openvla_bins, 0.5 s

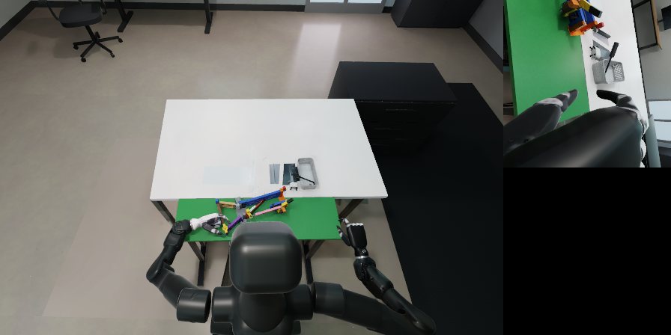R 390 253 1131, -43 -33 84, 12 -94 -31, 23, tips 2 91 166, 2 134 185, -10 96 122, -27 101 119, -48 106 117. L -128 294 1217, 83 46 -31, 56 -69 47, 55, tips -5 91 166, -4 161 173, 7 110 114, 24 113 115, 42 111 114. Camera 1249, 1 -56 -83

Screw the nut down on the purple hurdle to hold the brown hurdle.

128 128 128 128 128 128 71 128 128 128 128 128 128 128 128 128 128 128 128 128 128 128 127 129 128 129 85 64 163 128 128 128 128 128 128 128 128 128 128 128 128 128 128 128
